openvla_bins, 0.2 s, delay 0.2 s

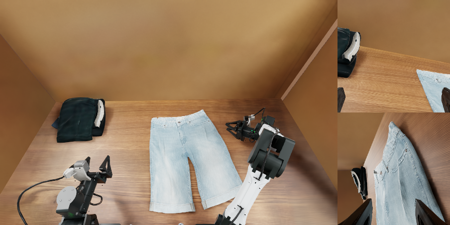R 330 80 906, -72 -21 67, 40 67 63, 41. L -293 194 681, 7 -74 67, 96 -12 -24, 93. Camera 838, -3 -64 -77

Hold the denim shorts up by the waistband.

123 120 133 136 142 105 114 145 112 155 104 125 133 211
